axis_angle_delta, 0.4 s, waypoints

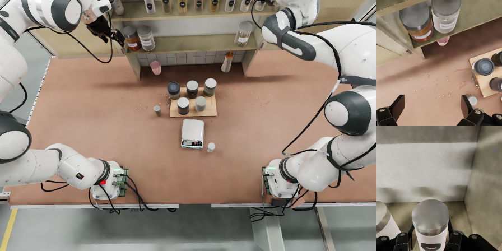R 765 -340 542, 83 2 -56, 2 -100 0, 43. L 557 375 475, 24 -9 -97, -34 -94 0, 84. Camera -92 24 1048, 36 1 -93, -1 -100 -1

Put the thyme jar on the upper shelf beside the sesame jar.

right position: 0.6 -0.2 -0.3; rotation: -0.07 -0.93 -0.37 0.7; gripper: 2.0
left position: 0.0 0.0 0.0; rotation: 0.23 0.97 -0.04 0.1; gripper: 8.5
